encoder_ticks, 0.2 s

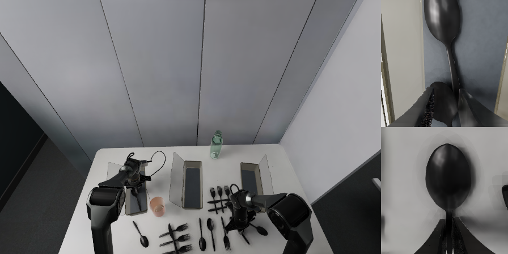R joints 28 107 -41 2 48 3, 162 -216 18, -30 -14 -94, 41 -91 0, 5. L joints -6 122 -77 11 51 -27, 392 308 35, 2 18 -98, 27 -95 -17, 21. Camera -62 36 976, 68 -4 -73, -5 -100 1
2368,3266,1583,2067,2597,2077,5,1984,3441,1168,2173,2625,1740,21

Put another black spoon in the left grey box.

2366,3247,1570,2069,2629,2079,0,1984,3432,1163,2171,2639,1745,22
